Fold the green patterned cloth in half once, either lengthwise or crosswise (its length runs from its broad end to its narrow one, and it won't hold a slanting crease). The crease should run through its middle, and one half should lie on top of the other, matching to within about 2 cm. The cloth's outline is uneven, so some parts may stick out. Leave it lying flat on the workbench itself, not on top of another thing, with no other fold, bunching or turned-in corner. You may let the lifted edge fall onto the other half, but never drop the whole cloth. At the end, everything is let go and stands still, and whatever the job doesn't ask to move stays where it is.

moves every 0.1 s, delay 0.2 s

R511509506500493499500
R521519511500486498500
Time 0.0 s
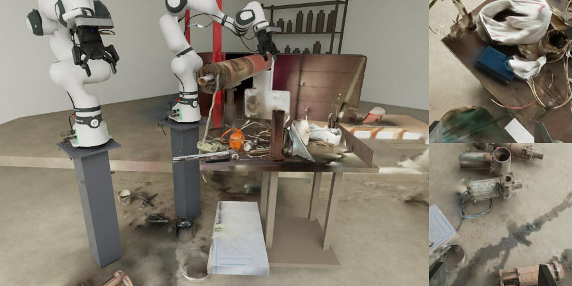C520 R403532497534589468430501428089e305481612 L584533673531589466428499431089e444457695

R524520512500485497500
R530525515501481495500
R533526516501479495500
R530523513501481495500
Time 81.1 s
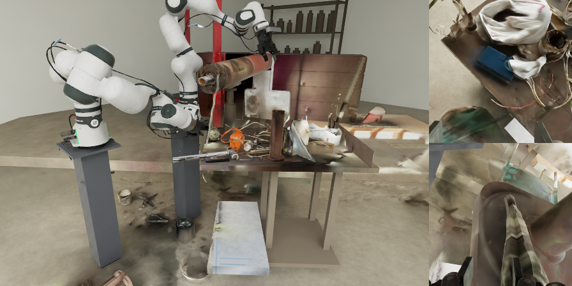C520 R489619608542552574585448488043e390529499 L584533673531589466428499431089e444457695

R501496498
R502493500
R502493503
R501493504
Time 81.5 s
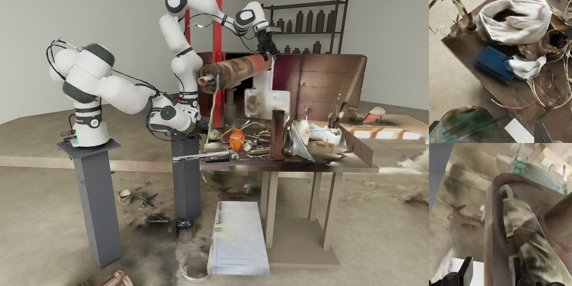C520 R487623606540555573587451489043e390528499 L584533673531589466428499431089e444457695

R500495504
R500498503
hold
hold
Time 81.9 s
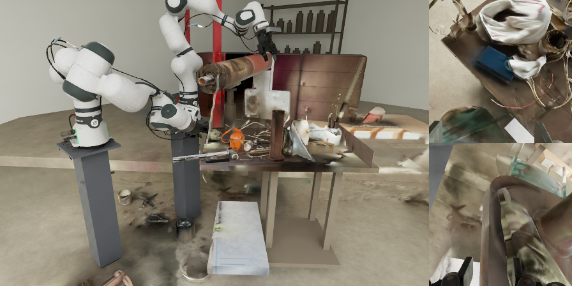C520 R487621606540555574586450490043e390527499 L584533673531589466428499431089e444457695

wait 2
R493497499
R486494497
R486486489501504504500
R489479479502507509500
R495473470503511514500
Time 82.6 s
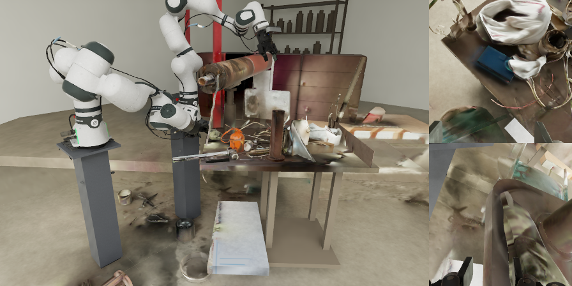C520 R485621607539554574587451490043e389526498 L584533673531589466428499431089e444457695

R498470466504513518500
R500475464504513519500
R500481466503512517500
R500487470503510515500
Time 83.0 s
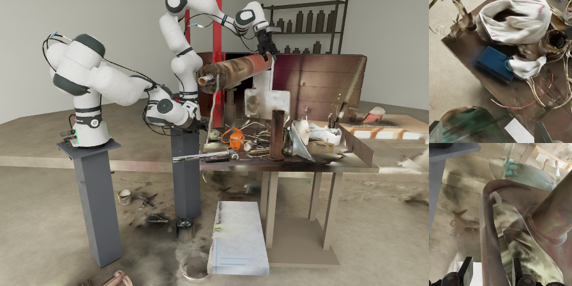C520 R485614600541555573590462479043e383520496 L584533673531589466428499431089e444457695

R499492480502507511500
R500494484502506509500
R501495486502506508500
R502494486502506508500
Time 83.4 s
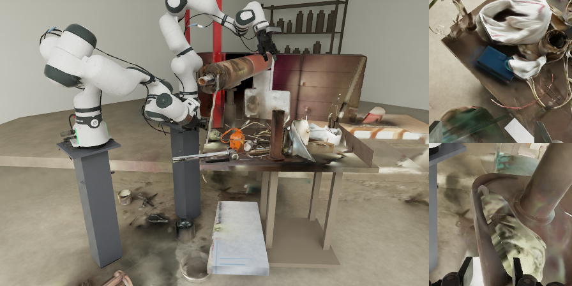C520 R485610592540558571592474470043e378513496 L584533673531589466428499431089e444457695

R502494485502505507500
R503494485501505507500
R503495485501505506500
R504495485501505506500
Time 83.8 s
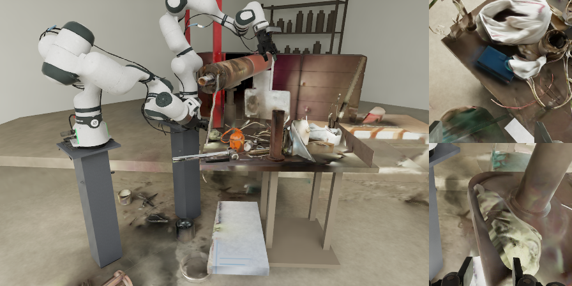C520 R485609589540558571592479465042e376511496 L584533673531589466428499431089e444457695

R504496487501504506500
R504496489501503505500
R504497491500502504500
R503498493500502503500
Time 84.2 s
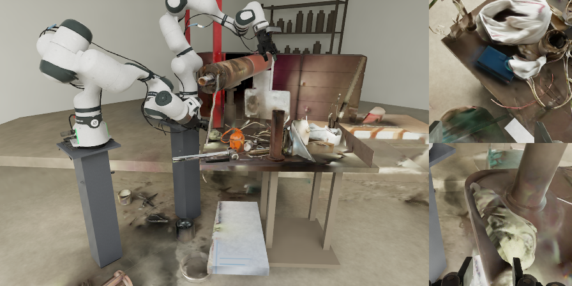C520 R485608587540559570591484462042e375509496 L584533673531589466428499431089e444457695

R503498494
R503498495
R503498495
R502498495
